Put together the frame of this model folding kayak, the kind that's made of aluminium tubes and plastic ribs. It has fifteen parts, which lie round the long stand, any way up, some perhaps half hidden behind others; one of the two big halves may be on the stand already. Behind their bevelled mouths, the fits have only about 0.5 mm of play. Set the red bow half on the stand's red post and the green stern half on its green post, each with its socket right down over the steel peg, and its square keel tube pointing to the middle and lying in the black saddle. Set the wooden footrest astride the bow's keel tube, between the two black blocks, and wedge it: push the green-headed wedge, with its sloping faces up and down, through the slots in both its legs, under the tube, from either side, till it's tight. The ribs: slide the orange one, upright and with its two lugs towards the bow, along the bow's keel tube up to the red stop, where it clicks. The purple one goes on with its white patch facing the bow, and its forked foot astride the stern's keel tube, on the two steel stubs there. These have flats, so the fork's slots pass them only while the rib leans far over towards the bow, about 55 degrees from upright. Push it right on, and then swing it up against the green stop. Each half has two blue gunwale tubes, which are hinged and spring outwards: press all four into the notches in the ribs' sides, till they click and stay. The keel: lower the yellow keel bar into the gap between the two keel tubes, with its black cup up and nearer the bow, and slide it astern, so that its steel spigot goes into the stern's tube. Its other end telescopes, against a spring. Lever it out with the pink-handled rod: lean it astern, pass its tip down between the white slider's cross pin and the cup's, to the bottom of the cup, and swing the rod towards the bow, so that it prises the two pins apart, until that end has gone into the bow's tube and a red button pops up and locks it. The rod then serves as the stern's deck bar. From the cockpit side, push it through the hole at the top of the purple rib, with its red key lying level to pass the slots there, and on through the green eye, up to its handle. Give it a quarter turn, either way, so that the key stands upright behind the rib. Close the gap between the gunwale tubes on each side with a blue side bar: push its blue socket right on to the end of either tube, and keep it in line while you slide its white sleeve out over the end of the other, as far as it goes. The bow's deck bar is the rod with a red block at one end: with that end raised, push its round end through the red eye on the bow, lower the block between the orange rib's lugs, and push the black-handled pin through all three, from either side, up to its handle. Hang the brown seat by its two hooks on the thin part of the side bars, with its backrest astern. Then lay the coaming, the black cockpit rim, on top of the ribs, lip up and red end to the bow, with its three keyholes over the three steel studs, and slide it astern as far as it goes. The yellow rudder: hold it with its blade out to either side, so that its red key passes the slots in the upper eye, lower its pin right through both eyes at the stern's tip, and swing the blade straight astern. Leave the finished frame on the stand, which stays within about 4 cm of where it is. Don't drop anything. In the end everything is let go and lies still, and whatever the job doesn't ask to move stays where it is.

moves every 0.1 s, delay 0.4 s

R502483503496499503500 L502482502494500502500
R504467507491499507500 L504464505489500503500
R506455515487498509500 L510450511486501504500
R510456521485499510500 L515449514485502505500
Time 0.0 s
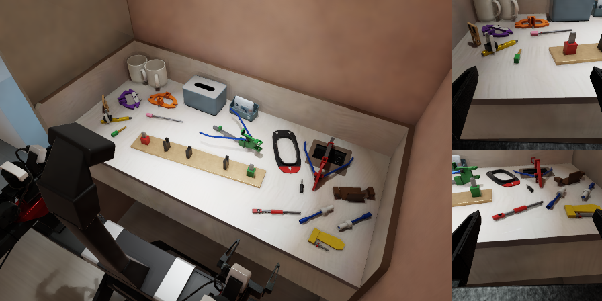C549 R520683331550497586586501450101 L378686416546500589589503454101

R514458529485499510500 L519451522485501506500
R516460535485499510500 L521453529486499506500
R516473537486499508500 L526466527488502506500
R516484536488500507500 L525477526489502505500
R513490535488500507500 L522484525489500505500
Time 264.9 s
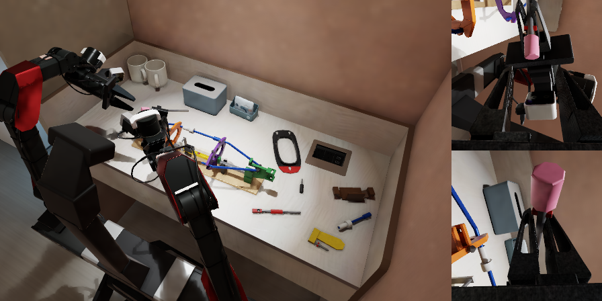C549 R446661439488513598529406516006 L430654432589538475537408491036

hold
hold
hold
hold
L506503499
L510505497
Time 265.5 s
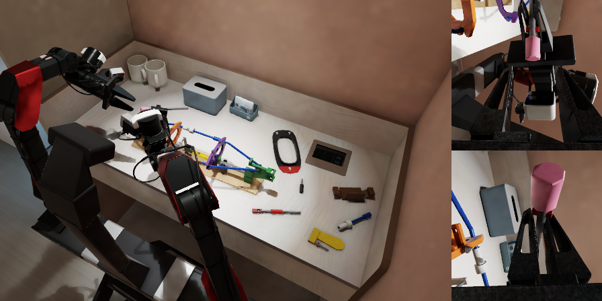C549 R445661439486511598527405515006 L430654432589538475537408491036

L511506495
L509505496
L507504497
L506503498
L506503498501500500500
L504502498
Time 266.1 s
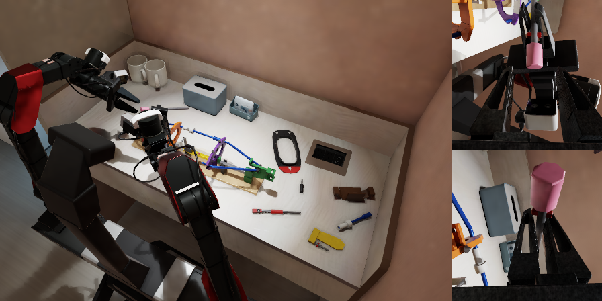C549 R445661439486511598527405515006 L433655431589538476537408491036

L504502498
L504502499
L503502499
hold
hold
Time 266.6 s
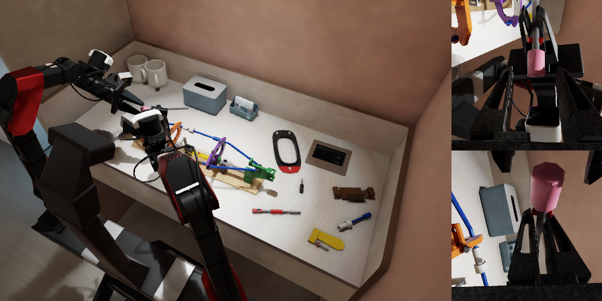C549 R445661439486511598527405515006 L436657430589539476537408490036

hold
hold
L500500500500500500464
L500500500500500500464
L500500500500500500479
L500500500500500500486
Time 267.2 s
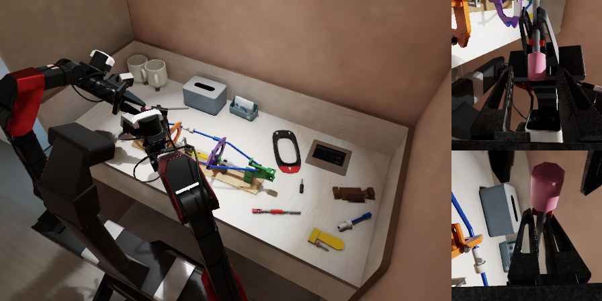C549 R445661439486511598527405515006 L437657430589539476537408490036

L500500500500500500486
L500500500500500500486
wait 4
R501500500500500500514
R500500500500500500513
R500500500500500500509
hold
hold
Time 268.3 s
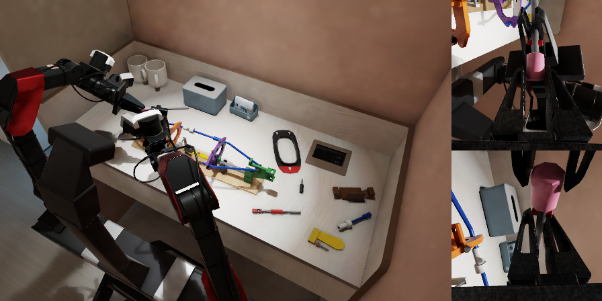C549 R445661439486511598527405515007 L437657430589538476537408490015

hold
R501499490
R501497480
R508495471499499501500
R513494466
R512495476
R516498479500498501500
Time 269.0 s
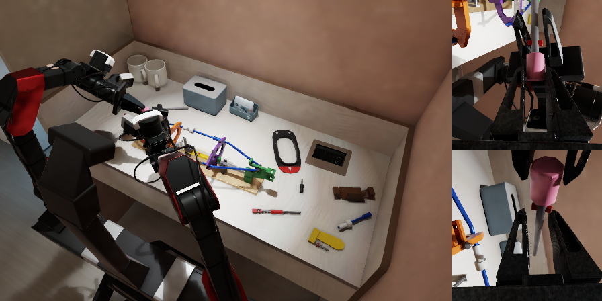C549 R447661436487512598526405515018 L437657430589539476537408490015

R522503477499497502500
R529507474
R529504474499499501500 L501501500504503500490
R529505474499498501500 L503503501507505499490
R530507474498498501500 L505504502507506499490
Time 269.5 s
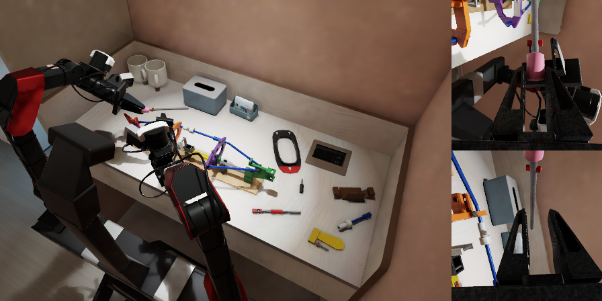C549 R453662424483513598527405518018 L437657430589539476537408490015

R521504482 L503503502504504500490
R521503483500499501500 L503503502505505500490
R524506479499498501500 L504503502508507499490
R530509475498499501500 L506505502509507499490
R521504483 L504504502506504500490
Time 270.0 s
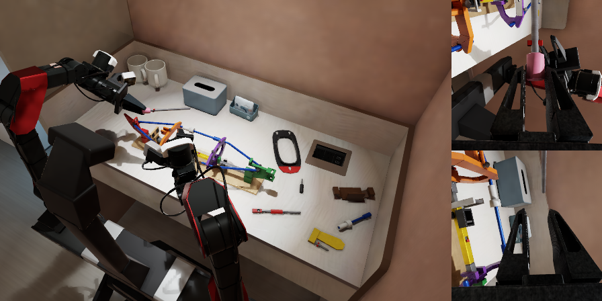C549 R467665413480516597528406522018 L438658430588540473535409480015

R521504483500499500500 L504503501506504500490
R524507479499498500500 L504503502508506499490
R530509475498499501500 L505505502509508499490
R521504483 L504504502505505500490
R521504483500500501500 L505504502506505500490
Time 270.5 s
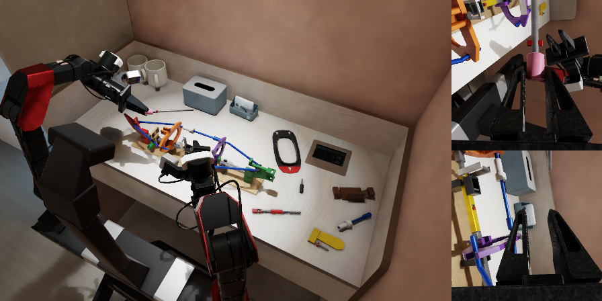C549 R476668405476517595528407524018 L440660430585543470531412464015

R524506479499498501500 L505505502510508499490
R526507480 L505505502509507499490
R521505484499501500500 L506507503510508499490
R516507486498500500500 L507507503514510498490
R510504492 L509507503514511499490
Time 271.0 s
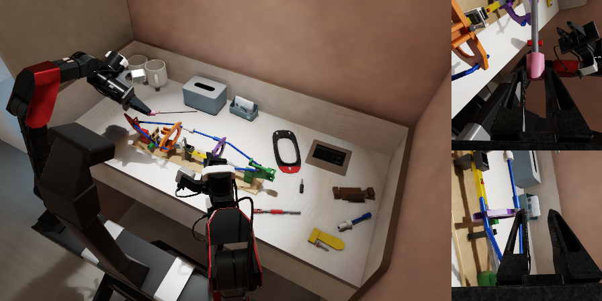C549 R488672395472519594529408528018 L442662431582546467524419447015

R505502497 L508507502514511499490
R500501499 L508507503514512499490
L508508503514512499490
L509508504514511499490
L508508503514511498490
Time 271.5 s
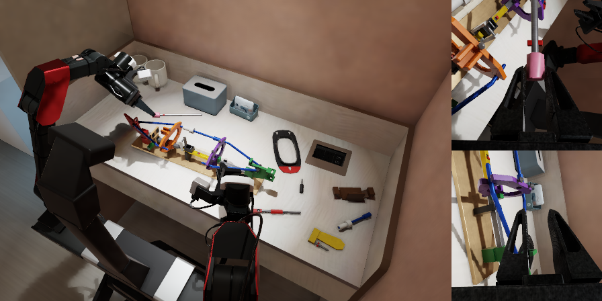C549 R495674390472521594529409529018 L445665432577552464512433427015

L508507502515511498490
L508508502515511499490
L508507502514512499490
L508508503514512499490
L509508504514511498490
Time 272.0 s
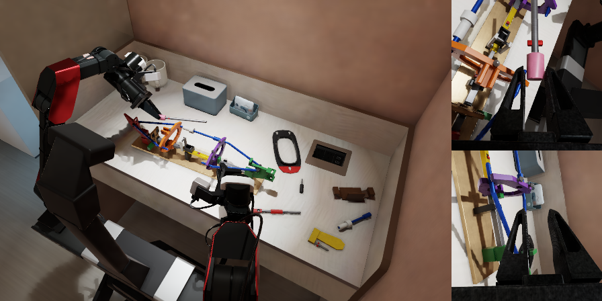C549 R495674390472521594529409529018 L448669434571560464493455411015

L508507503514511498490
L508507503515511498490
L509508503515511498490
L509511502513510498490
L508513501510508499490
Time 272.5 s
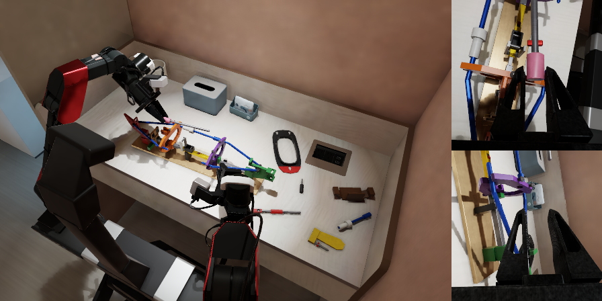C549 R495674390472521594529409529018 L451672435566567466475477406015

L504510500505504500490
L503510499
L503510500
L502510499
L502508499501501500490
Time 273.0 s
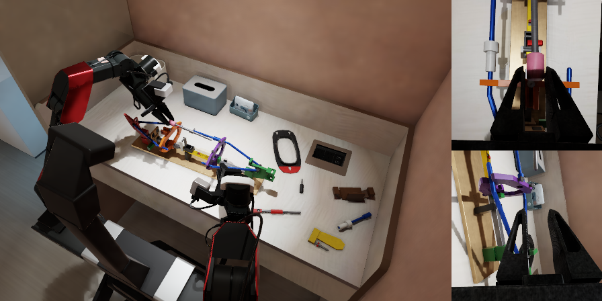C549 R495674390472521594529409529018 L455676435563572471460499409015

L501506499
L502505499
L502506499
L501505499
L500503500
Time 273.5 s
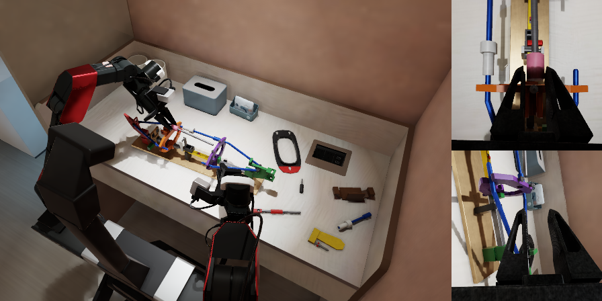C549 R495674390472521594529409529018 L456681435562573471459499409015

hold
hold
hold
L500501501500500499490
L500503502499500498490
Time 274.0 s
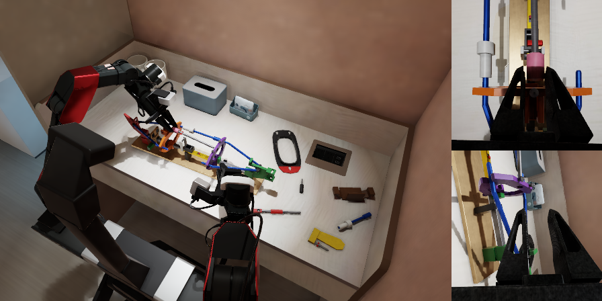C549 R495674390472521594529409529018 L457683435562573471458499409016

L500505502499500497490
L500506501499500497490
L501504499
L503502497
L504501496
L504501496499501499490
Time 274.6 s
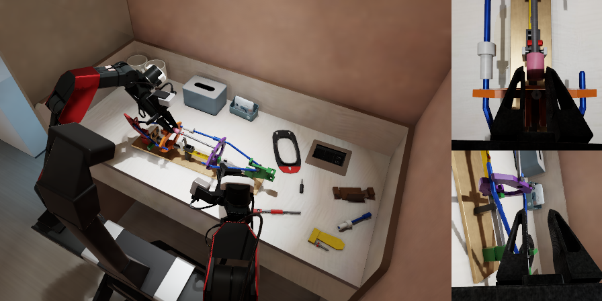C549 R495674390472521594529409529018 L457685435564571471458500409016

L504502497
L505502498
L506503497
L507504497499500499490
L507504496
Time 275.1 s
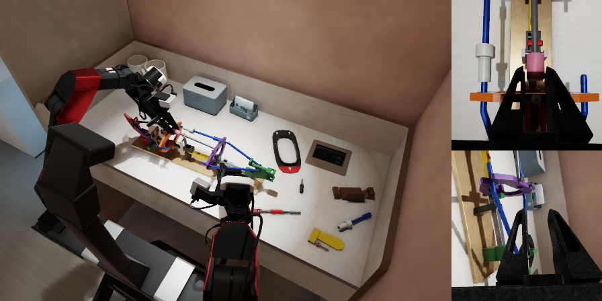C549 R495674390472521594529409529018 L458685435565570471458500409016

L506504496499500499490
L507502497
L507501497
L506501498
L507501498
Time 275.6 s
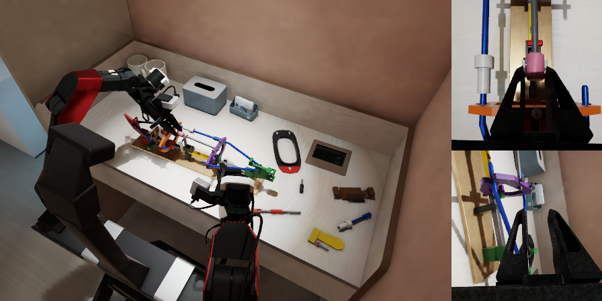C549 R495674390472521594529409529018 L461686433566569470459500409016

L507502498
L506502498
L506501498
L507501498
L506502498
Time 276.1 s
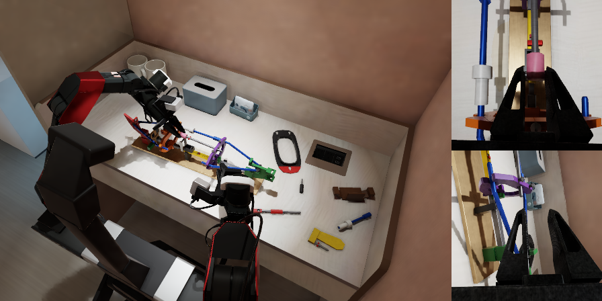C549 R495674390472521594529409529018 L464686432566568469459500409016

L506502498
L507502498
L506502498
L506502498
L507502498
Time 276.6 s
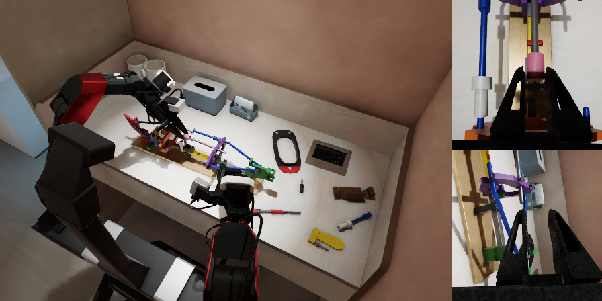C549 R495674390472521594529409529018 L466686431566568469458500409016

L507502498
L507502497
L507502497
L507502497500501499490
L507502498
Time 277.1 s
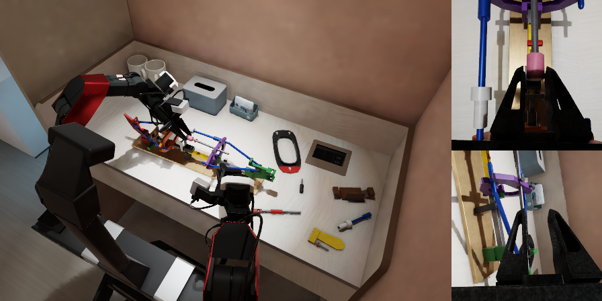C549 R495674390472521594529409529018 L469687429566568469458500409016

L507502498
L506502497
L507502497
L507502497
L507502498
